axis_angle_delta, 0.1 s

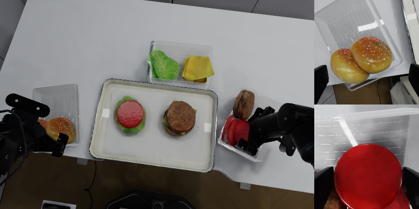R 318 -219 39, 1 17 -98, -91 42 6, 82. L 224 316 153, 37 10 -93, -18 -97 -17, 99. Camera 142 17 755, 30 5 -95, 15 -99 0

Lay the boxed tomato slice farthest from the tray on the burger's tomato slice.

right position: 0.0 -0.2 1.0; gripper: 7.7
left position: 0.0 0.0 0.0; rotation: -0.67 -0.47 -0.57 0.1; gripper: 10.0
